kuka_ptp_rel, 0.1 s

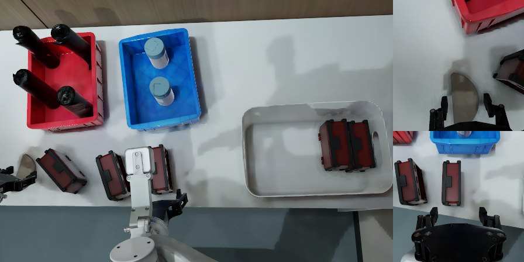R joints 77 30 -89 -95 131 27 -67, 497 -54 149, 45 8 -89, 19 -98 0, 68. L joints -79 48 112 -71 -107 26 11, 554 331 31, 46 -9 -88, -17 -99 1, 59. Camera 459 -194 861, 25 10 -96, 4 -100 -9

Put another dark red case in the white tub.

R: PTP_REL {A1 0.21, A2 -0.84, A3 -1.17, A4 0.74, A5 -0.15, A6 -0.86, A7 0.62}
R: GRIP(65.3)
L: GRIP(60.5)
